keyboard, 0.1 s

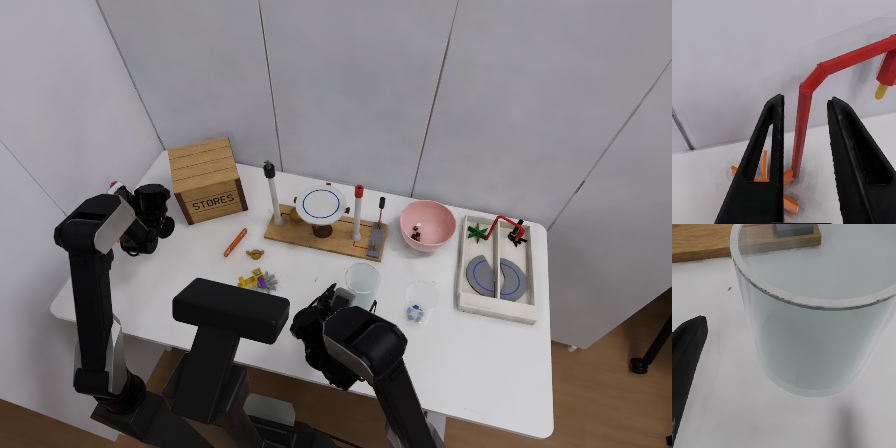R 41 899 448, 39 29 87, 91 2 -42, 97. L -581 861 688, -86 17 48, 48 -1 88, 25. Camera 965, 0 81 59, 100 0 0

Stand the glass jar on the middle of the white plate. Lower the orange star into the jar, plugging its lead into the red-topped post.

R> d4 f3 w8 L> a4 f1 w3
